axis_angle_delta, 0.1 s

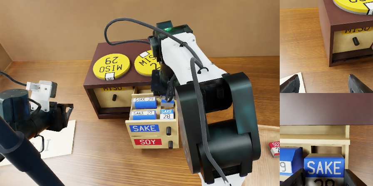R 371 -106 170, 23 17 -96, 7 -99 -16, 37. L 288 195 205, 88 -7 -47, -8 -100 0, 51. Camera -116 -201 700, 66 24 -71, 18 -97 -16

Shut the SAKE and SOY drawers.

right position: 0.4 0.2 -0.7; rotation: -0.18 0.98 0.00 0.3; gripper: 0.0
left gripper: 5.2
